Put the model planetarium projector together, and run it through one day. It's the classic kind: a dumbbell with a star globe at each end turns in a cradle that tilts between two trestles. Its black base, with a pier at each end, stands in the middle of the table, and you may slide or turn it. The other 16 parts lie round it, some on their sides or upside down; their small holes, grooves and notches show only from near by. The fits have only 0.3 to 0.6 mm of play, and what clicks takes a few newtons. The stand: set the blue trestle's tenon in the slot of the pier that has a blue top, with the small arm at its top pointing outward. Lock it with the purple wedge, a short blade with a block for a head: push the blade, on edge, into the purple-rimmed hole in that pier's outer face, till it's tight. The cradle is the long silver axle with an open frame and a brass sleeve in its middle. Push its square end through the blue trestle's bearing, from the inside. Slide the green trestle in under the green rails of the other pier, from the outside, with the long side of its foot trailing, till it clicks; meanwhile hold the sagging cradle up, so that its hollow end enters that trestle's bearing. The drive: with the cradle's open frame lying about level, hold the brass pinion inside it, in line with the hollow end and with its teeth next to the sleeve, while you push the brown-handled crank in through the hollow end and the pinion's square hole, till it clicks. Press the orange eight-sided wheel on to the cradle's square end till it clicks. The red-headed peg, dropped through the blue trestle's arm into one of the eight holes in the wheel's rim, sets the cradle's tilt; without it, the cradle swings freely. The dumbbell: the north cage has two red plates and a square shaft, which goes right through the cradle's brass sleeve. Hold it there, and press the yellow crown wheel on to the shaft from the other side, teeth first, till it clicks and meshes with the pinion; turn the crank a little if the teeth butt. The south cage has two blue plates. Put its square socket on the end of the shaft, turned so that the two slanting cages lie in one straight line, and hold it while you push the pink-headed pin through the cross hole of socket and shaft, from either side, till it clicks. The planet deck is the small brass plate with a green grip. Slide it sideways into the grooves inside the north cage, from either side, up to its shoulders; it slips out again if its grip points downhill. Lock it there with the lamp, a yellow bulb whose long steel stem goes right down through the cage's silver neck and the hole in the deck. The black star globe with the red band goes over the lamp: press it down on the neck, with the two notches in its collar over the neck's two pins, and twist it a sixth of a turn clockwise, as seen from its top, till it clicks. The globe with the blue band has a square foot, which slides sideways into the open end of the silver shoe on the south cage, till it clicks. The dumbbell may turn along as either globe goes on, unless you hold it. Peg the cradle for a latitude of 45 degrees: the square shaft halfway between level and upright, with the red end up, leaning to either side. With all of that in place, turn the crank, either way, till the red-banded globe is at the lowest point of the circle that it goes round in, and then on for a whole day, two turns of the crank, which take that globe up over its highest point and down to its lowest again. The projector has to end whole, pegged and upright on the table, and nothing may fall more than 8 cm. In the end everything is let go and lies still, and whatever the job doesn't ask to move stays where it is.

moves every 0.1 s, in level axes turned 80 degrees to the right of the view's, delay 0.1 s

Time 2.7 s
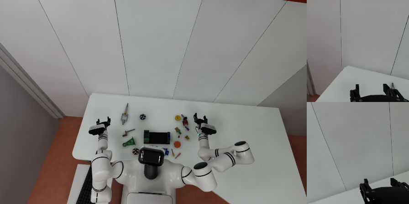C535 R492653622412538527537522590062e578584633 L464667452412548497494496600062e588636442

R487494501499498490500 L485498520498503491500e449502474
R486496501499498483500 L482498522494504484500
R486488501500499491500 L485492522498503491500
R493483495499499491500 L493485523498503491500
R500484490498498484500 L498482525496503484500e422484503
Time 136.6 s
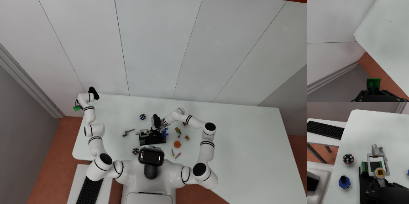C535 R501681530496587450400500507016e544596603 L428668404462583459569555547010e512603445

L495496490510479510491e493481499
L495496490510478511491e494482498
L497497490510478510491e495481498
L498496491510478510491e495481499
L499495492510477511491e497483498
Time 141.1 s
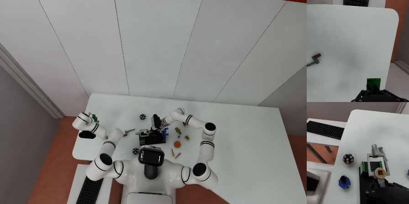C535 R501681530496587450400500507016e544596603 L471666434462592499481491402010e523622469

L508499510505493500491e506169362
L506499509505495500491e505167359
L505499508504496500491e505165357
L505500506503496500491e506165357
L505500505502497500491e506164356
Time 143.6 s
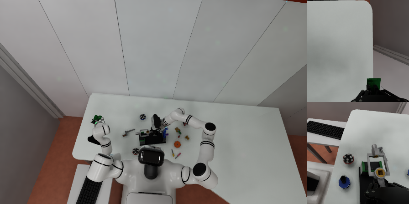C535 R501681530496587450400500507016e544596603 L471662438441576472466445424010e552640459

L498497497484509505491
L498497495484509505491
L497498497484509505491e528501479
L497498498484509505491e525498473
L497497496483510505491
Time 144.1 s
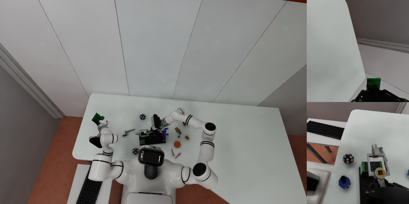C535 R501681530496587450400500507016e544596603 L469660438428560464461423449010e566641449

L497497497483510504491
L497498497483509504491e513492470
L496498499483509505491e508489464
L495497498482511504491
L495497499482511504491
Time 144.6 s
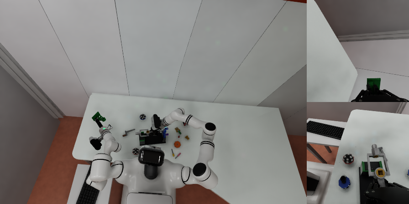C535 R501681530496587450400500507016e544596603 L467659438417542463462409481010e574638436

L496498500483510505491
L496499502483510504491e503490480
L496499502483510504491e499489479
L495497502483511504491
L495498503482511504491
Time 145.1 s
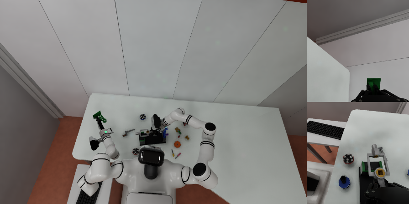C535 R501681530496587450400500507016e544596603 L465658439408525469469406515010e576633427

L495499503482510504491
L496500505483510504491
L496499505483510504491
L496500505483511504491
L495500506483511504491
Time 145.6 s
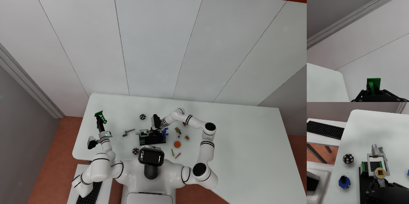C535 R501681530496587450400500507016e544596603 L463658441402510481481413547010e576629421

L496500506482511503491
L496499507483511504491
L496500506483510504491
L496500507483510504491
L496499507483511504491
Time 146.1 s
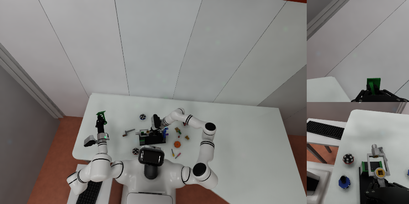C535 R501681530496587450400500507016e544596603 L461659444400501497497431572010e571625416

L496500507483511504491
L497500507483510504491
L497501508483510504491
L497501508483511504491
L498501508483511504491
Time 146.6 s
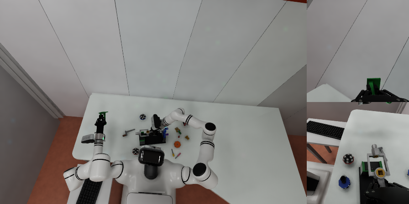C535 R501681530496587450400500507016e544596603 L460660448401497516516456588010e565621412

L498500507483510505491
L498501508484510504491
L498502508484511504491
L499502508483511504491
L500502508483510504491
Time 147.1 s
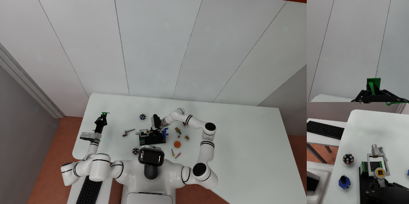C535 R501681530496587450400500507016e544596603 L459662451406498535535485592010e559617410

L500502508484511504491
L500503507484511504491
L500502507484510505491
L501502508484510504491
L501501505490507503491
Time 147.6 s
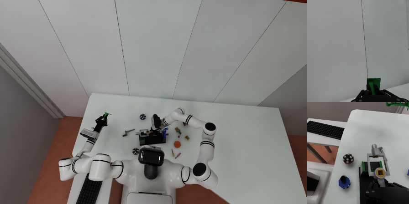C535 R501681530496587450400500507016e544596603 L460663455414504552552514585010e553612408

L501502504490506503491
L502504507487508503491
L501502505490507502491
L500500502496503501491
hold
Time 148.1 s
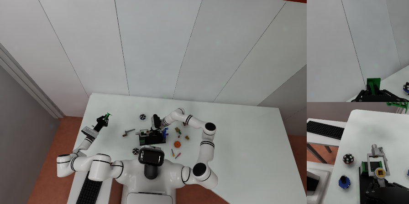C535 R501681530496587450400500507016e544596603 L460664457419509558558527577010e550609406

hold
hold
L502503504492505502491
L504505507486509504491
L503504507484511504491
L504504506484511504491
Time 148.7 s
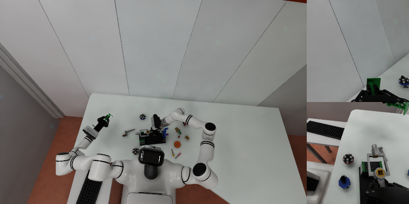C535 R501681530496587450400500507016e544596603 L462666460425516565565541564010e548605406

L504503506484510504491
L505505507484510504491
L506505507484511504491
L506505507485511504491
L506504507485510504491
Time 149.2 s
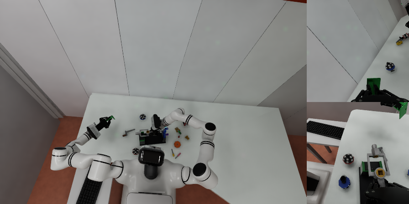C535 R501681530496587450400500507016e544596603 L465669463437531571570561536010e543597404

L507505507484510504491
L508505506484511504491
L508505505484511504491
L508505506485510504491
L509505506485510504491
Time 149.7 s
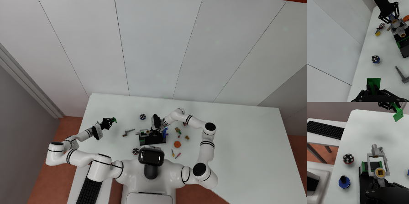C535 R501681530496587450400500507016e544596603 L469672467448547571569572503010e539587404

L510505506484511503491
L509505506484511504491
L509504506484511505491
L510506505485510504491
L510505505485510504491
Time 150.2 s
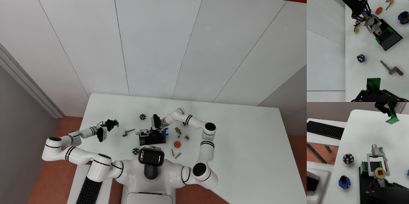C535 R501681530496587450400500507016e544596603 L475675470457563565561573469010e536577405

L511506505484511504491
L511505506484511504491
L510505506484511504491
L511505506485511504491
L511505506485511505491
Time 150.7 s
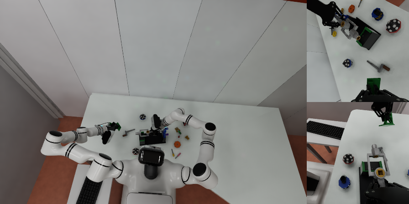C535 R501681530496587450400500507016e544596603 L481679474464578552547563438010e532570408

L511505506484511504491
L511505506484511504491
L510504507485511505491
L512506507485511504491
L513506507485511504491
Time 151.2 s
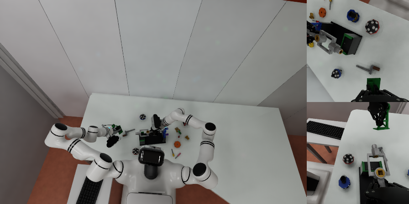C535 R501681530496587450400500507016e544596603 L488682476467588535528544415010e524568416

L512505508485511505491
L514506508485511504491
L514506508485511504491
L514506508484511504491
L514506508484512504491
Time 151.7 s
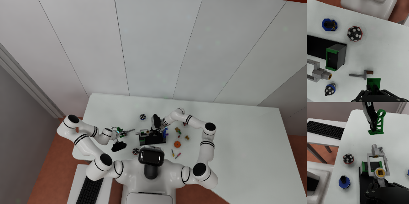C535 R501681530496587450400500507016e544596603 L495685479465592515508519402010e513572430

L514505509485512504491
L515506508485511504491
L511508513491507502491
L508510518498503500491
L502505511e499512508
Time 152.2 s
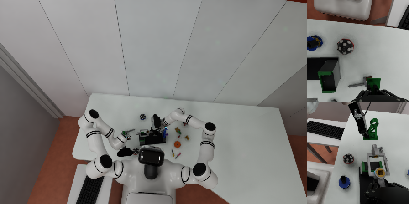C535 R501681530496587450400500507016e544596603 L501689484462592503493500400010e506580448

L502505510
L502506509
L503506511
L501503506
L500503505
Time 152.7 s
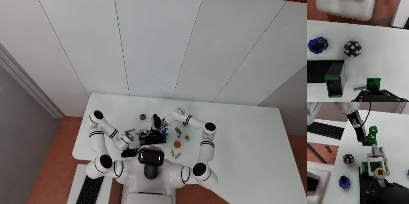C535 R501681530496587450400500507016e544596603 L502691489462593503493501400010e505585453

L500503506
L501503507
L501503507
L501503507
L500503506
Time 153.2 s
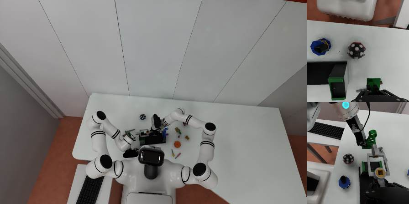C535 R501681530496587450400500507016e544596603 L503693492462592503493500400010e505587456

L499501503
hold
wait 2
R499499502
R499498504
R499499505
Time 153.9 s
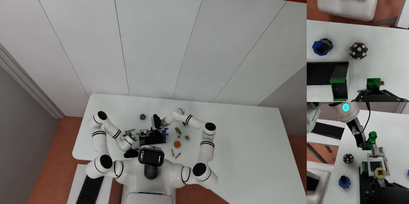C535 R501681530496587450400500507016e544596604 L503693493462592503493501400010e505587457

R500500504
R500500503
R500499502
R500499502
R500499503
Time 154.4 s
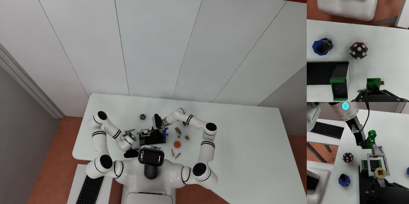C535 R501681532496587450400500507016e545596605 L503693493462592503493501400010e505587457

R501499504
R501500506
R500500506
R500500506
R500500507
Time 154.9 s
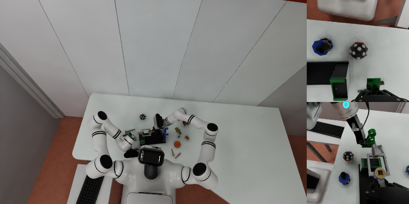C535 R501681534496587450400500507016e546596606 L503693493462592503493500400010e505587457

R500500506
R500500504
R500500503
R500500503
R500500503
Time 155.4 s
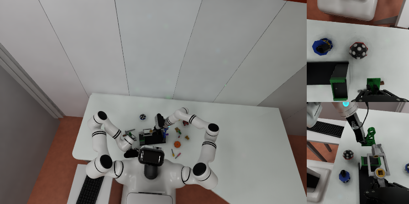C535 R501681536496587450400500507016e546596607 L503693493462592503493500400010e505587457

R500500503
R501500505
R501500507
R500500507
R500501507
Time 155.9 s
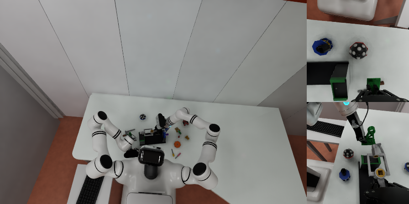C535 R501681538496586450400500507016e547596608 L503693493462592503493500400010e505587457

R500500507
R500501507
R500501505
R500501504
R500501505
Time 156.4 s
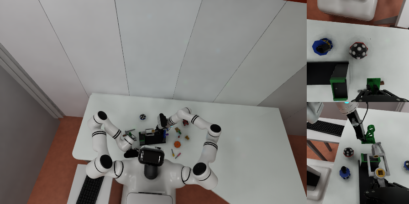C535 R501680540496586450400500507016e548596609 L503693493462592503493500400010e505587457

R500501504
R500501504
R500501503
R500501502
R500501502
R500501502
hold
hold
hold
R500500500
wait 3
L501500508
L501500516
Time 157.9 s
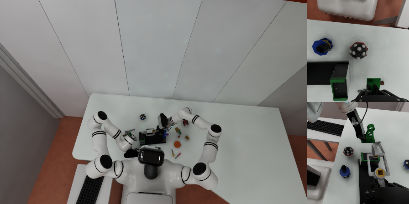C535 R501680541496586450400500507016e548596610 L502693493462592503494500400010e505587458

L502500519
L502500515499500500491
L502500512
L502500508
L502500505
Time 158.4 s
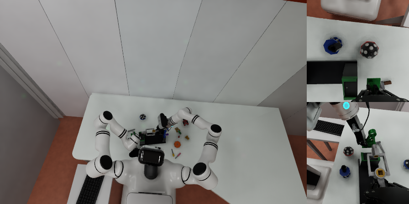C535 R501681541496587450400500507016e548596610 L503693501462592502494500400010e506588465

L501500506
L501500508
L501500507
L501500507
L501500506
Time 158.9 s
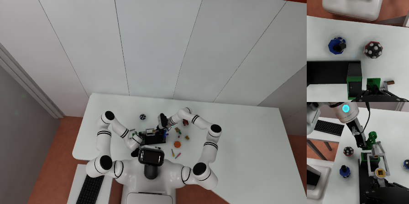C535 R501681541496587450400500507016e548596610 L503693504462592502494500400010e506589467

L501500503
hold
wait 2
L502500502500501501491
L502500505
L502500505
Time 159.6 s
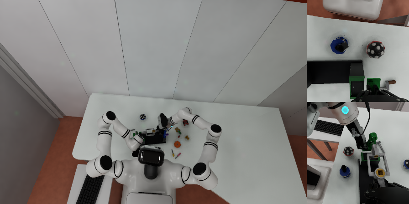C535 R501681541496587450400500507016e548596610 L504693505461592502493500400010e506589469

L500500503
L500500503
L501500503
L501500503
L501501503
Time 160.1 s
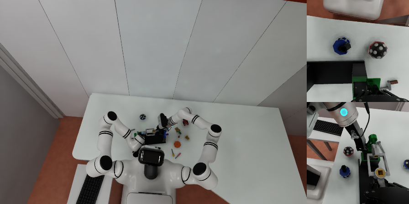C535 R501681541496587450400500507016e548596610 L503693506461592502493500400010e507589470

L501501506
L500500500
L500500500500500500491
hold
hold
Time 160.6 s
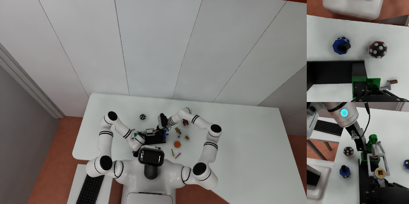C535 R501681541496587450400500507016e548596610 L503693506460592501494499400010e507589471

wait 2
L500500499
L500500498
L500500498
L500501498
hold
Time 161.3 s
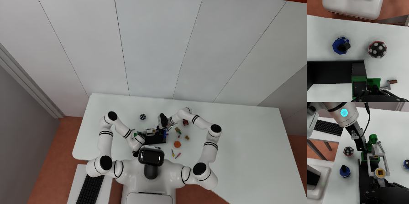C535 R501681541496587450400500507016e548596610 L503693506460592501494499400010e507589470

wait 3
L501500500501501500491
L502499501502501499491
hold
L500499502
L501500504
L501500504
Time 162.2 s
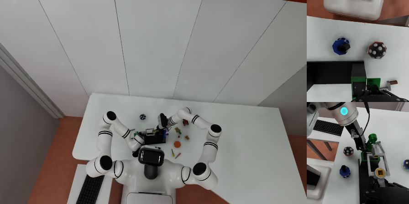C535 R501681541496587450400500507016e548596610 L504693506461592503493500400010e506589469

L500500504
L500500505
L500500508
L501499511
L501499511
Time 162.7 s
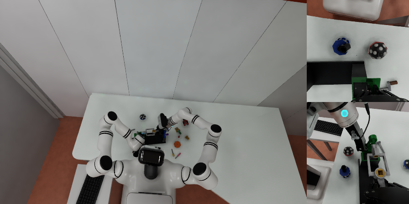C535 R501681541496587450400500507016e548596610 L504693506461592501494498400010e507589471

L500500500500500500491
hold
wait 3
L500498501
L501497501502501500491
L501498501
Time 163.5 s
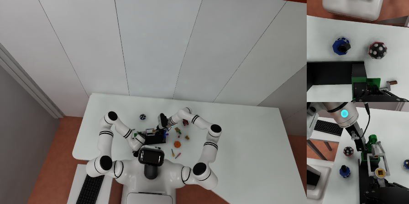C535 R501681541496587450400500507016e548596610 L504693507461592502494500400010e507589471

hold
L500500499
L500500500
L500500502
L500500503
L500500504
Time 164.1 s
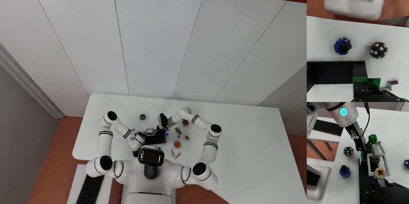C535 R501681541496587450400500507016e548596610 L504693507461592503494500400010e507589471

L500500503
L501500505
L501500508
L501500507
L501500507
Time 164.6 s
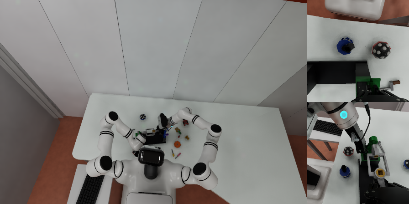C535 R501681541496587450400500507016e548596610 L504693509461592503494500400010e507589472

L501500508
L500500500
L500500500500500500491
L500500498
hold
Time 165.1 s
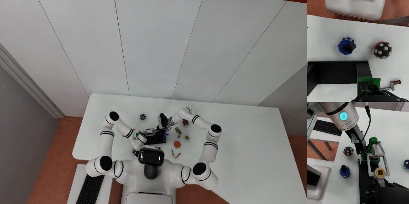C535 R501681541496587450400500507016e548596610 L504693510461592502494499400010e507589473

hold
hold
R500500500499499500490 L500500503501500500491
L500500506
L500499506
L501499505
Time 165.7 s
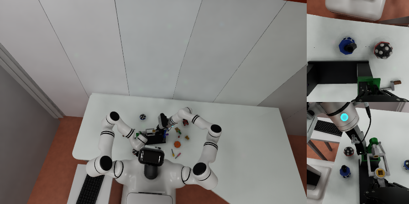C535 R502680541497586449400500506016e548596610 L504693511461592502495500400010e507589474

L500500504
L500500505
L501500506
L501500508
L500500506
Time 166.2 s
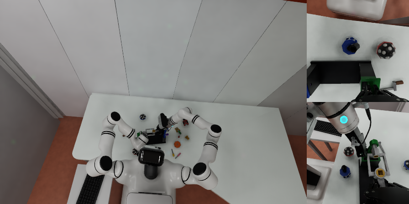C535 R501680541497586449400500506016e548596610 L504693512461592502495500400010e508590475

L500500504
L500500503
L500500503
L500500503
L500500503
L500500503
L500500503
L500500503
R501500500500500500514 L500499503502501500491
R501500500500500500510 L501499503
R501496502500500500507 L500499502
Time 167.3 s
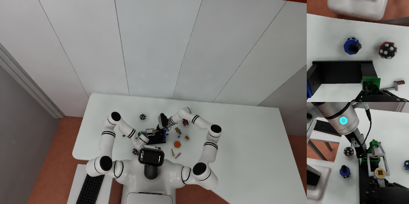C535 R501681541497586449400500506025e548596610 L504693513461592503494501400010e508590475

R501492504 L500499503502501500491
R501491505 L500499503
R501491505 L500499503
R501491504 L500499504
R501491504 L500499504
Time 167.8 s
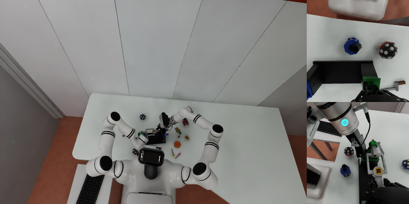C535 R501677543496586449400499506025e549594612 L504693513461592504494501400010e508590475

R501491504 L500499504
R501491505 L501499504
R501491504 L501499505
R501492503 L500499504
R501494502 L500499504
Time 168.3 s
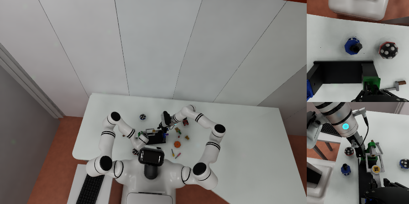C535 R501673545496586449400499506025e550592613 L504693514461592504494502400010e508590475

R502496501 L500499504
R502498500 L500499505
L500499506
L500499506
L501499506
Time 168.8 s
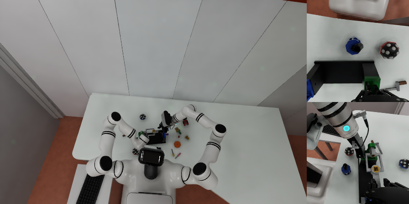C535 R502673545496586449400499506025e550591614 L504693515461592504494501400010e508590476

L501499506
L500499505
L500499504
L500499504
L500499503
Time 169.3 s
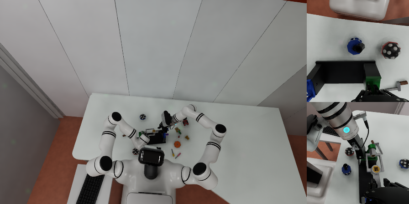C535 R502672545497586449400500506025e551590615 L504693516461592504494501400010e508590476

L500499503
L500499503
L500499503
L500499503
L500499503
L500499503
R510492502502493503508 L500499503501501500514
R520484504505486507508 L500499503501501500510
R520485509506484509505 L503493502501500500507
R516489512506484509500 L506487498
R514492513506484507500 L508491483500500499500
R513493513505485506500 L509498468500501498500
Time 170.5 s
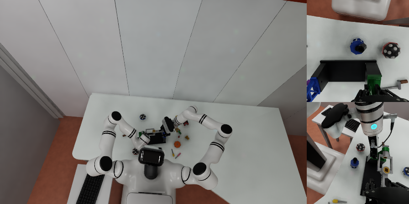C535 R512666549499590456403488477032e554585619 L507688516462592508492505400020e507587474

R508496509503490505500 L505503469
R507498510503492504500 L493498472499499497500
R508498511504489505500 L484492469500500496500
R508498511504489504500 L480491465499498496500
R507499512503490504500 L483493465499498497500
